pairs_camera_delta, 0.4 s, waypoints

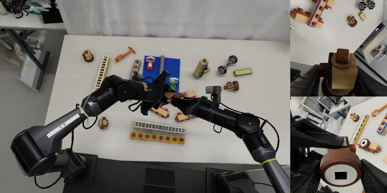R 117 13 693, -80 -33 50, 55 -7 83, 51. L 81 -3 704, 70 9 71, 45 -83 -33, 42. Camera 950, 2 -39 -92

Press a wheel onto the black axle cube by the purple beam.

R: position x=+4 y=+3 z=-10 rotation rx=-0.3 ry=-0.7 rz=+0.1 grip=-40 | L: position x=+5 y=+6 z=-4 rotation rx=-0.5 ry=+0.6 rz=+0.3 grip=-42
